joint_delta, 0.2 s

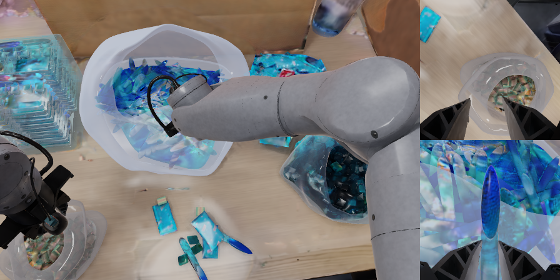R joints 2 -79 -41 -72 128 23 -32, 560 -34 95, 49 3 -87, 44 -87 22, 14. L joints -53 -38 68 -124 -19 5 -57, 307 233 222, 0 0 -100, -74 68 0, 30. Camera 97 -15 843, 46 -7 -88, -14 -99 0

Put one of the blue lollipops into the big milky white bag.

R492469471551374480568493 L500500500500500500500499
